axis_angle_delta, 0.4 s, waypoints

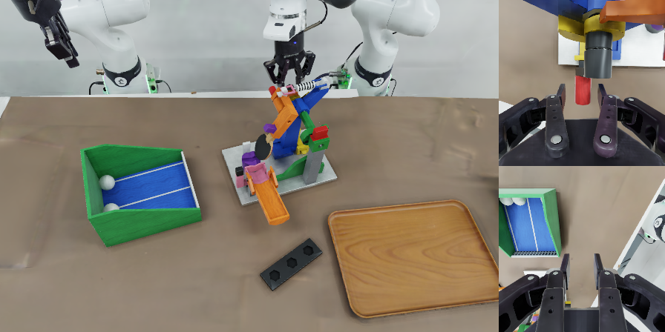R 349 -394 340, -4 13 -99, -96 -29 0, 29. L 239 104 145, 24 11 -96, 32 -95 -3, 44. Camera 1030 -45 896, -58 3 -82, 2 100 2

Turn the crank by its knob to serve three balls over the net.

right position: 0.0 0.0 0.0; gripper: 2.9
left position: -2.2 1.5 7.4; rotation: -0.99 0.10 0.11 0.6; gripper: 4.4
